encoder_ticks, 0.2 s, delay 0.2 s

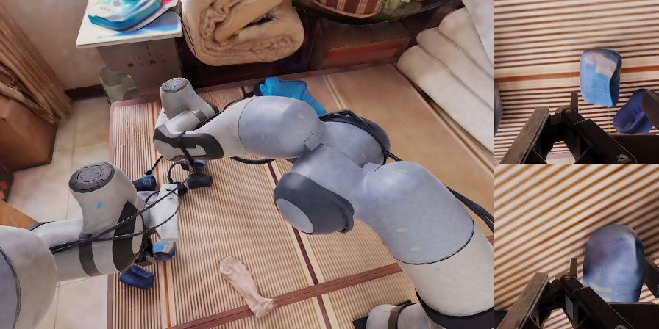R joints 32 58 -3 -67 3 126 -30, 660 79 15, 0 0 -100, -86 51 0, 67. L joints 5 -7 -15 -160 -3 152 -92, 373 235 88, -1 0 -100, -99 10 1, 69. Camera 88 59 794, 54 -16 -83, -29 -96 0
2408,2705,2019,1283,2079,3477,1702,67,2102,1963,1876,232,2014,3780,1005,69

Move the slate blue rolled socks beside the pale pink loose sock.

2408,2705,2019,1284,2077,3476,1702,28,2102,1963,1876,232,2014,3780,1005,69
